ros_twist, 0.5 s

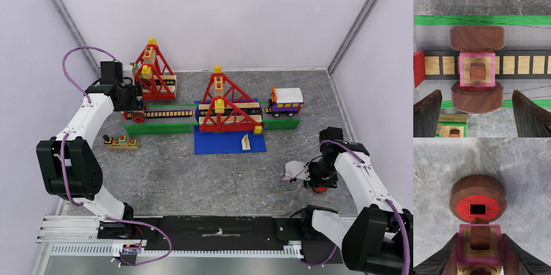R 150 -372 61, 0 -2 -100, 100 -2 0, 31. L 424 311 149, 62 1 -79, 2 -100 1, 55. Camera -110 4 850, 49 3 -87, 1 -100 -3

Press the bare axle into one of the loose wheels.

right_twist: {linear: {x: 0.000, y: -0.001, z: -0.003}, angular: {x: 0.00, y: 0.00, z: 0.00}}
right_gripper: {position: 0.017}
left_twist: {linear: {x: 0.000, y: 0.000, z: 0.000}, angular: {x: 0.00, y: 0.00, z: 0.00}}
left_gripper: {position: 0.055}
